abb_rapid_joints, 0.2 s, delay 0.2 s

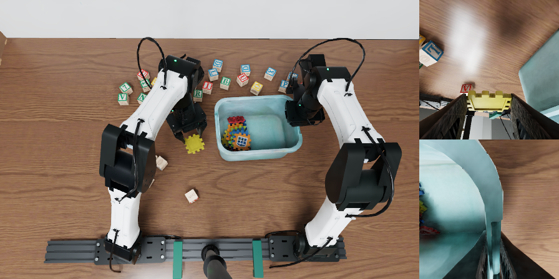R joints 1 112 91 -70 -1 -3, 364 -244 103, -1 1 -100, 6 -100 -1, 13. L joints -23 124 109 -90 15 -45, 316 76 113, -33 -15 -93, 42 -91 -1, 50. Camera 20 37 893, 35 -2 -94, -1 -100 2
T_ROB_R: MoveAbsJ [1.3,112.0,91.1,-70.3,-1.2,-3.2], vmax, fine, tool0;
T_ROB_R: g_MoveTo 12.9;
T_ROB_L: MoveAbsJ [-23.2,124.3,109.0,-90.1,15.1,-45.0], vmax, fine, tool0;
T_ROB_L: g_MoveTo 49.9;

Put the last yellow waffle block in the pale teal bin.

T_ROB_R: g_MoveTo 5.7;
T_ROB_L: MoveAbsJ [-37.7,113.7,110.0,-74.9,5.3,-42.4], vmax, fine, tool0;
T_ROB_L: g_MoveTo 38.3;
